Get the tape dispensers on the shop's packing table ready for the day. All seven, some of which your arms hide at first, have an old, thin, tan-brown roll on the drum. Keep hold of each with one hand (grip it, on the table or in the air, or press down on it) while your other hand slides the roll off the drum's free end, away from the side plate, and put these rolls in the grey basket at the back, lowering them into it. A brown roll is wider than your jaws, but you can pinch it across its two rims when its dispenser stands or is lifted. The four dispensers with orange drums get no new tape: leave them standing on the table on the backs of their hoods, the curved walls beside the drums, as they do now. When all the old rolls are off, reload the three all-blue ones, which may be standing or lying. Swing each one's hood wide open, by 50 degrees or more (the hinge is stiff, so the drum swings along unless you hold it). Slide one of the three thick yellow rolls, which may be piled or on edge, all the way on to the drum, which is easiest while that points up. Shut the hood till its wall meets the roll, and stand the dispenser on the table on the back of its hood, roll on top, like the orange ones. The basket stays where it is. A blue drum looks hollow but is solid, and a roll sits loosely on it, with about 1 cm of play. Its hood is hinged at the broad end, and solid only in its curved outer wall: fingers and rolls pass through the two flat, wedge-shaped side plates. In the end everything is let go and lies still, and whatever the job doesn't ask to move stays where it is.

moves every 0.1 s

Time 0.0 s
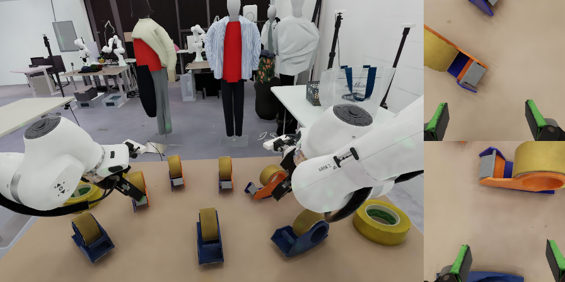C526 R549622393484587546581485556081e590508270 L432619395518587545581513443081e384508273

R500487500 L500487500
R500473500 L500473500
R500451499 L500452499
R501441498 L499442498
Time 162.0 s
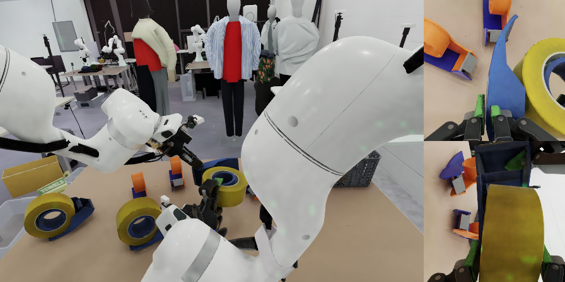C526 R501608384535505594493401508060e559519299 L489610409563577513538485409004e399514305

R502499502500495500490 L503500498500506500496
R503499503500494501490 L504500499500508499496
R504499504499493501490 L504500499500510499496
R505499505499493501490 L504500499501511499496
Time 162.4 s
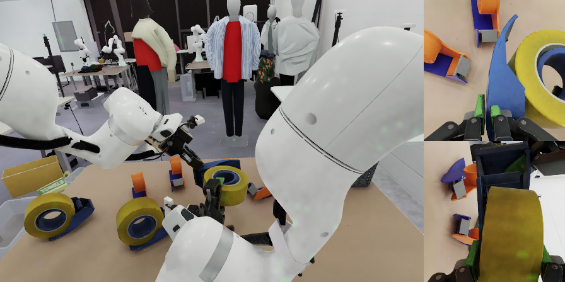C526 R502608385527506596493401508059e562517296 L490610409564576506527485405004e399515307

R505499504499493501490 L504499499501510499496
R504499503500493501490 L503500499500509499496
R503499503500496501490 L503500500500507499496
R502499503500497501490 L502500500500505500496
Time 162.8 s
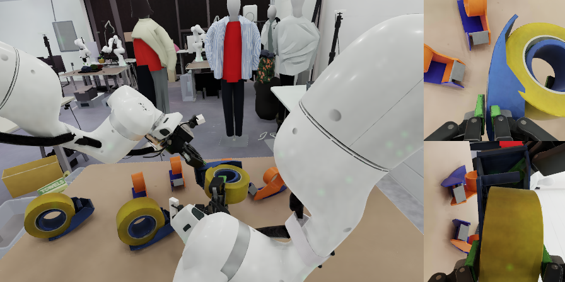C526 R503608386520506598493401507059e565515293 L491609408566575500517485403004e399516310

hold
hold
hold
hold
hold
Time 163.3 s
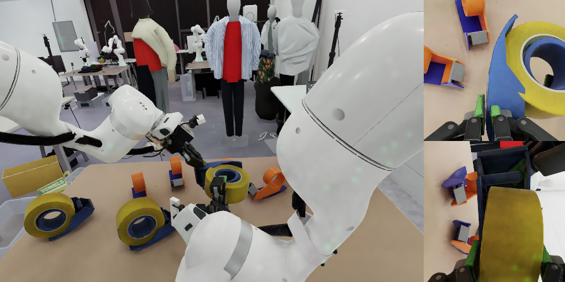C526 R504608387518506598494400508059e566515292 L491609408565576499515485402004e399516310

L500500500500500500514
L500500500500500500507
L500500500500500500506
R502502499 L498500502
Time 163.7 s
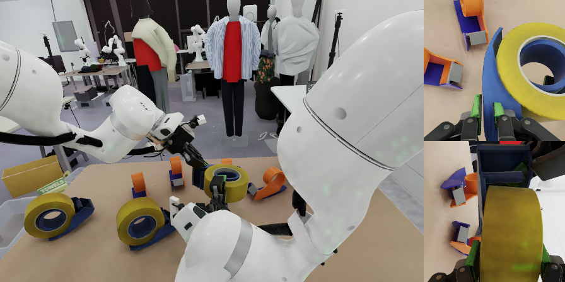C526 R503608387518506598494400508058e566515292 L492609408565576498515485402011e399516310

R502502499 L498500502
hold
hold
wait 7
L491489500
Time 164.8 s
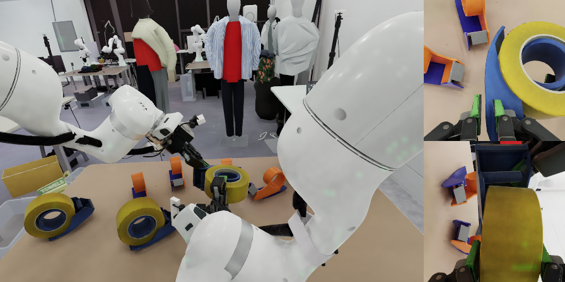C526 R504608387518506598494400508058e566515292 L491609409565576499515485402012e399516309

L482479500
L470465496499499501506
L466462493498497503506
L461456490495493506521
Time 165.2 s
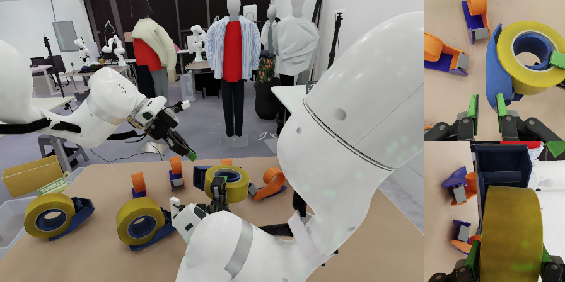C526 R504608387518506598494400508058e566514291 L480595408564577500519484403019e395512301

L458453488493489508517
R504500496490499499490 L448463485492486510527
R508501492480499498490 L442476483491483511518
R514496487470498498490 L436492482491481511519
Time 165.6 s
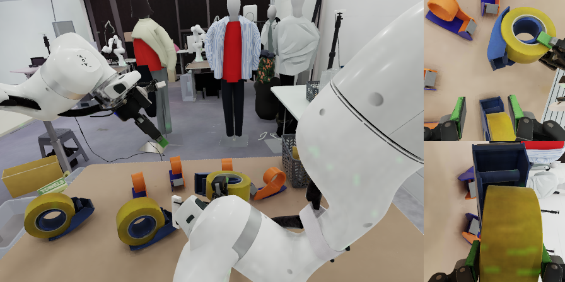C526 R506609384518525595492404527058e572512284 L458581403553585504543477412047e391508286

R517495485467497497490 L435496482492480511510
R516502484465495498490 L434498481493480511518
R515500485465495499490 L435498481494480511511
R513501485469496499490 L435497482494479511517
